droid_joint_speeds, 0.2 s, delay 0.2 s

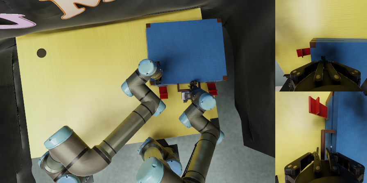R joints 41 -91 134 -144 -80 47, 414 -479 79, 25 -2 -97, 96 -7 25, 30. L joints 36 -53 72 -122 -101 39, 524 -304 149, -2 -30 -95, 100 -7 0, 1. Camera 397 -154 1379, 4 -1 -100, -15 -99 0

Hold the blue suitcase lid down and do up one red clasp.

[-0.33, -0.24, -0.17, 0.55, 0.19, 0.14, 0.66, 0.00, 0.00, 0.00, 0.00, 0.00, 0.00, 0.99]
